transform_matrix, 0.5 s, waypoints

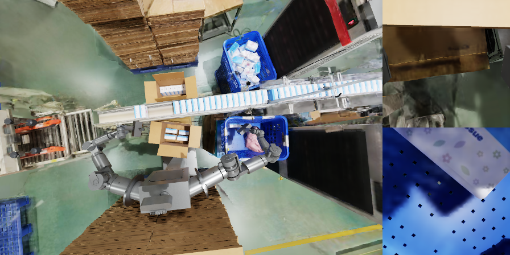R 330 -856 119, 18 9 -98, 59 -81 3, 79. L 416 295 308, -13 -50 -86, -98 19 3, 65. Camera 336 -214 1592, 4 -1 -100, -10 -99 0
right matrix: 0.786 0.592 0.177 0.330 0.586 -0.806 0.091 -0.856 0.196 0.032 -0.980 0.119; gripper: 0.079
left matrix: -0.145 -0.981 -0.125 0.416 -0.845 0.189 -0.501 0.295 0.515 0.033 -0.857 0.308; gripper: 0.065

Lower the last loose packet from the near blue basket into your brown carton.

right matrix: 0.811 0.582 0.054 0.320 0.583 -0.812 0.001 -0.868 0.045 0.031 -0.999 0.095; gripper: 0.096
left matrix: -0.145 -0.981 -0.125 0.416 -0.845 0.189 -0.500 0.294 0.514 0.033 -0.857 0.308; gripper: 0.064
